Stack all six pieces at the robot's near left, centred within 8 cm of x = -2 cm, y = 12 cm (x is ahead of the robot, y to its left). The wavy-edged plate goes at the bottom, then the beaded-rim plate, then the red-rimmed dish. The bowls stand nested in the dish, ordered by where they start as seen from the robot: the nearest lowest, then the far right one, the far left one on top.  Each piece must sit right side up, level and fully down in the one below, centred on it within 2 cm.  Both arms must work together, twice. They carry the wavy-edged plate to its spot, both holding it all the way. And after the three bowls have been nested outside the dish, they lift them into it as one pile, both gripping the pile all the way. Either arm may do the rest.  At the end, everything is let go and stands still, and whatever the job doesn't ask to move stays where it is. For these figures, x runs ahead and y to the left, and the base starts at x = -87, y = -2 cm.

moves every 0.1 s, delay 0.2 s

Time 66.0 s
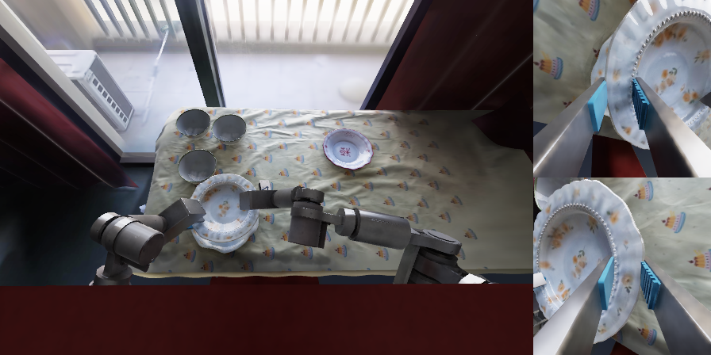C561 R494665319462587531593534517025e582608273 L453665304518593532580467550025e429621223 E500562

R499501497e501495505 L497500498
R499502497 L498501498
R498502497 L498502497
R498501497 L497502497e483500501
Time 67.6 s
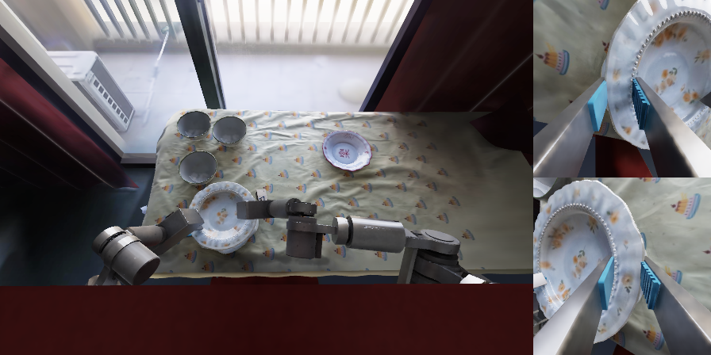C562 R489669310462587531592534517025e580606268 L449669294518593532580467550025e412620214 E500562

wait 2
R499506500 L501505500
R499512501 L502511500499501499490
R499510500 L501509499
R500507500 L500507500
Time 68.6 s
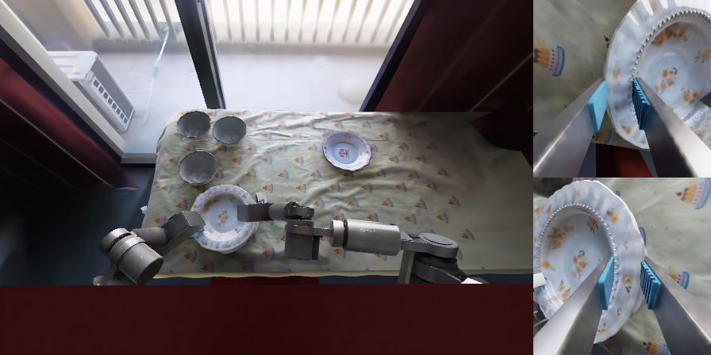C562 R489674310462587531592534517025e579606267 L448675294519593531580467550025e410619213 E500562

hold
R500499500499502500496e501496506 L501499500500500500496
R501499500499502500489e501495507 L501498500500499500489
hold
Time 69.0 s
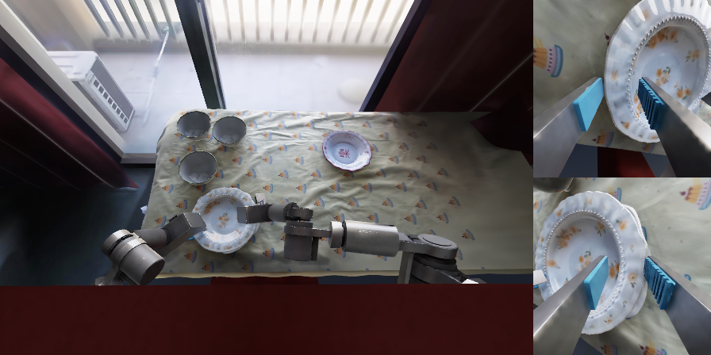C562 R489675310463587531593532520036e579606266 L448676294519593531581468549036e410619213 E500562

Le496500502
R500498500499501500508 L500499500500500500509e495500503
R500498500500501500508 L500498500500500500509
R502494498 L499492497
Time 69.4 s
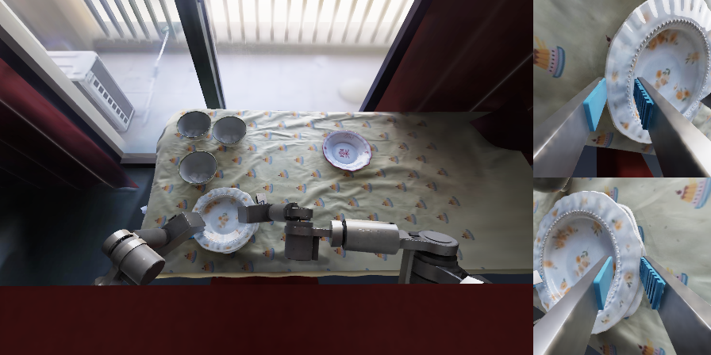C562 R490676310463588531593532519033e580606267 L448676294518593531580468550033e409619213 E500562

R505490496 L497487495
R506489497 L497486497500500500488
R506488497 L497486499500500500488
R507488499500500500491 L497487504500500500495
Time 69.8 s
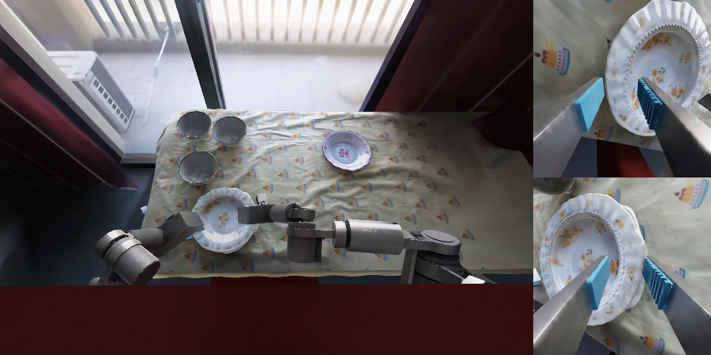C562 R490673309463587531593533519037e581605268 L448672293518593531580467550034e409619213 E500562

R509489502500500500491e510492507 L497488509
R509490503e509491507 L497488510
R508493503 L497490510
R507494503 L497490511
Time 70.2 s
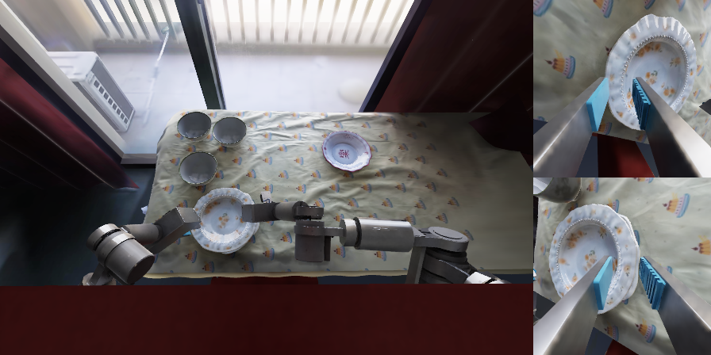C562 R493669309463587531593533519030e584605269 L447668295518593531580467550027e410620216 E500562

R506494504 L497491511
R506493504 L497491511
R504496502 L498493506
R504496502 L497493506
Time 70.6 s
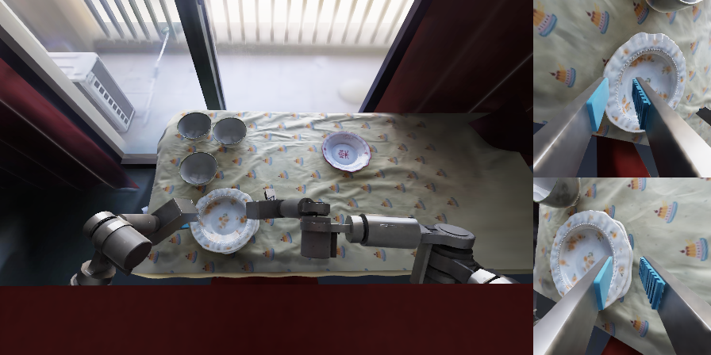C562 R496667310463587531593533518030e587604271 L445665300518593531580468550026e411620222 E500562

R506493503 L497491509
R507493503 L497491511
R508493504 L497491511e494500517
R507493504 L497490511e493499518
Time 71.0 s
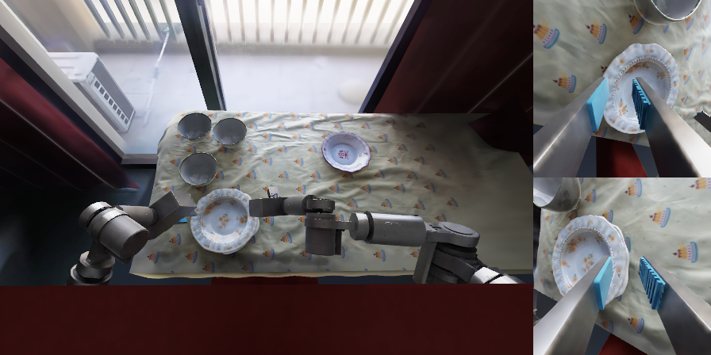C562 R498670313462587531592533519030e589608274 L444667305518593531580467550026e412625227 E500562

R507493504 L496490511
R507493504 L496490511
R505495503 L498493507
R506495503 L498493507
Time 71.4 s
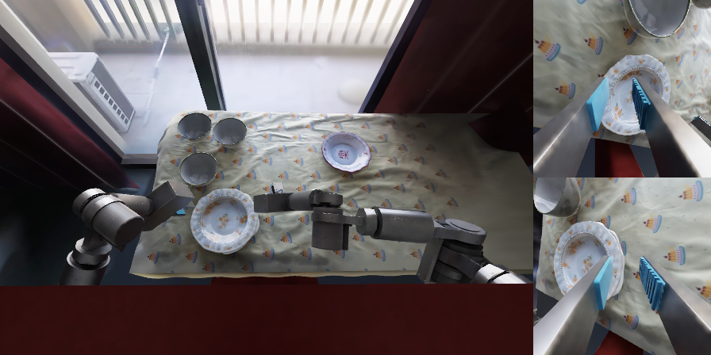C562 R501667315463587531593533519030e591608275 L443663309519593532580467550026e411625234 E500562

R507493504 L497491510
R508492504 L497490511
R508492504 L496491511
R508493504 L496491511
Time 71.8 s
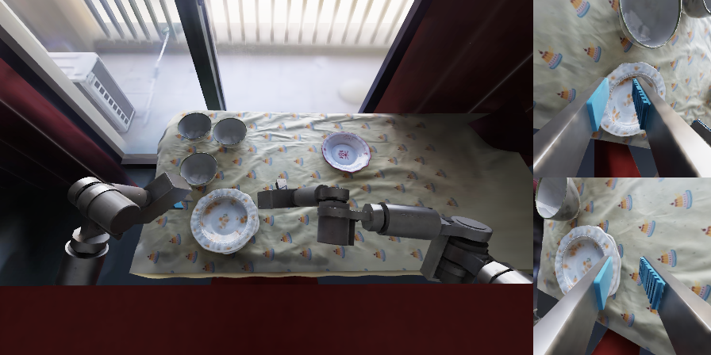C562 R504665316463587531593533519030e594607276 L442660313519593532580467550026e411624239 E500562

R508493504 L497490511
R508492504 L497490511
R506494503 L497493508
R505494503 L497493508
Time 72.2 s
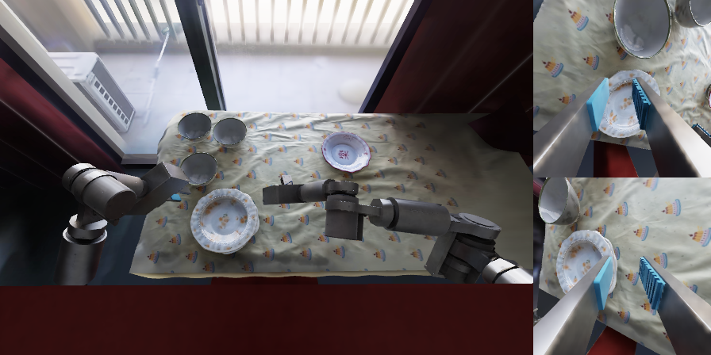C562 R507662318463587531593533519030e597606277 L441656318519593532580467550026e412623245 E500562

R507493504 L497491510
R508492504 L496490511
R507492504 L496490510
R507493504 L496490510
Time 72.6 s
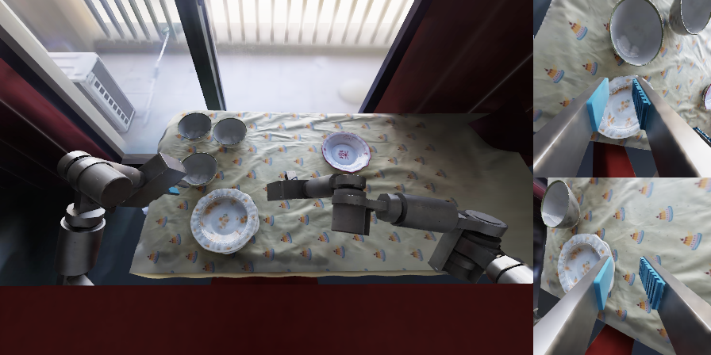C562 R510660320463587531593533519030e599604278 L439653322519593532580467550026e412622250 E500562

R507493504 L497491510
R507493503 L497492510
R506494503e502500499 L497492509
R504497502e500501498 L498495505
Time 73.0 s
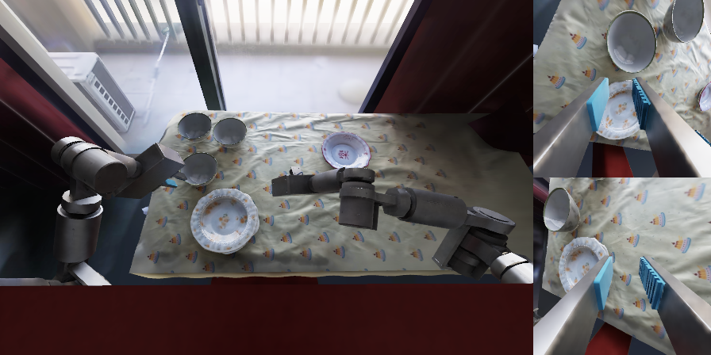C562 R513657322463587531593533519030e601603279 L438650326519593532580467550026e412620255 E500562

R503497501 L498495504e494497507
R504496501 L497494505e493496509
R504496502 L497494506
R504496502 L497495506
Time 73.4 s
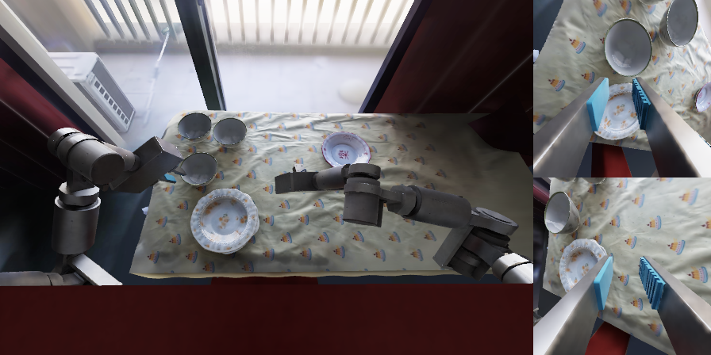C562 R514655323463587531593533519030e602603279 L438647328519593532580467550026e411619258 E500562

R503496501 L497495505
R503496501 L498496504
R503497501 L498496504
R503497501 L498496504
